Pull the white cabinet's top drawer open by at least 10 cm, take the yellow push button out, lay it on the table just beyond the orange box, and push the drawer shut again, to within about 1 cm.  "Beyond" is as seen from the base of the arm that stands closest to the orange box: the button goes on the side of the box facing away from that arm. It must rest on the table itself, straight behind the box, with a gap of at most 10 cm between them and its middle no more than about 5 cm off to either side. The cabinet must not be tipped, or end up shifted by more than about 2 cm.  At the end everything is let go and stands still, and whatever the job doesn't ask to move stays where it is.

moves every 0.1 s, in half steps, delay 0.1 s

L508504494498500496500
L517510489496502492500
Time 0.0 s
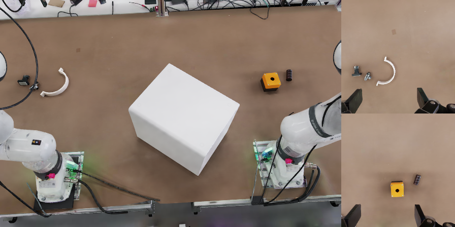C563 R622676462501600493600500504084e626613347 L356671461497600499600503494084e363616344

L544522474493504482500
L568534460490508471500
L598548436486512459493
L619558417483516449493
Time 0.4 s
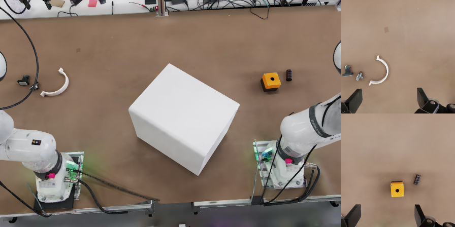C563 R622676462501600493600500504084e626613347 L363676458507600494599492492084e363616343

L636564400481518443489
L643564390480520439495
L647564386480520439492
L647564386480520437500
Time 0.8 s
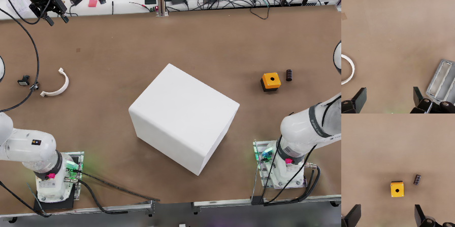C563 R622676462501600493600500504084e626613347 L381686448532593484593466488073e363615341

L647564388480518437492
L647564388480518437495
L647562390482518437492
L646562392482518437500
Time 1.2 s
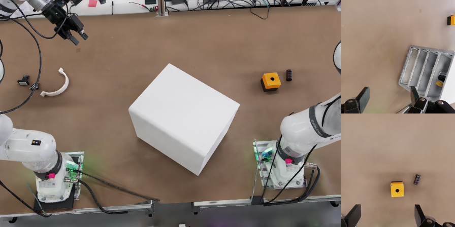C563 R622676462501600493600500504084e626613347 L403697434557576469576437486065e364615340

L646564396482516437492
L644566402480516437495
L644568406478516435492
L643568410478518435495
